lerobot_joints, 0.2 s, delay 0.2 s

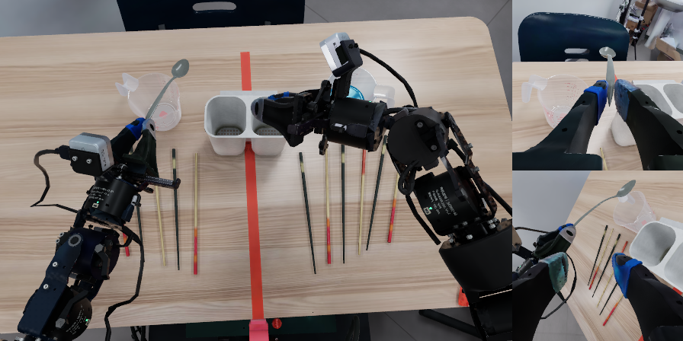R joints 32 35 -31 84 89 8 -48, 373 -18 268, 40 85 -35, 49 -52 -70, 37. L joints -1 -36 25 90 -46 -1 -8, 378 152 210, 94 -31 -12, -28 -93 21, 7. Camera 140 7 754, 28 -2 -96, -5 -100 1
{"right_j1.pos": 32.1, "right_j2.pos": 34.6, "right_j3.pos": -30.9, "right_j4.pos": 84.5, "right_j5.pos": 89.2, "right_j6.pos": 8.5, "right_j7.pos": -48.3, "right_grip.pos": 40, "left_j1.pos": -1.0, "left_j2.pos": -35.6, "left_j3.pos": 24.5, "left_j4.pos": 89.6, "left_j5.pos": -45.9, "left_j6.pos": -0.8, "left_j7.pos": -8.4, "left_grip.pos": 8}

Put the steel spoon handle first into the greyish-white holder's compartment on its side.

{"right_j1.pos": 33.4, "right_j2.pos": 26.3, "right_j3.pos": -24.4, "right_j4.pos": 77.9, "right_j5.pos": 88.7, "right_j6.pos": 2.3, "right_j7.pos": -56.0, "right_grip.pos": 40, "left_j1.pos": 4.2, "left_j2.pos": -23.8, "left_j3.pos": 27.8, "left_j4.pos": 80.8, "left_j5.pos": -40.2, "left_j6.pos": -6.8, "left_j7.pos": -34.6, "left_grip.pos": 0}
